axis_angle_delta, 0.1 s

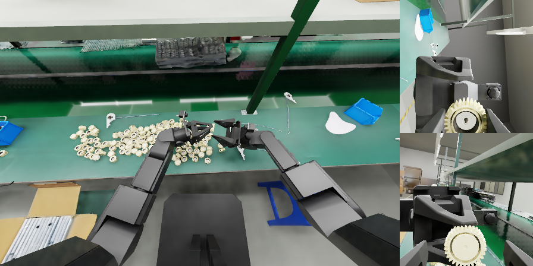R 478 -39 219, 13 93 34, 97 -19 15, 59. L 481 -15 223, 25 -96 11, -14 8 99, 30. Base. Camera 218 24 641, 50 0 -87, 0 -100 0

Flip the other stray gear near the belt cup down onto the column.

right position: 0.0 0.3 0.1; rotation: 0.91 0.39 0.13 0.2; gripper: 2.3
left position: 0.0 0.0 0.0; gripper: 2.3
base: 0.0 0.0 0.0
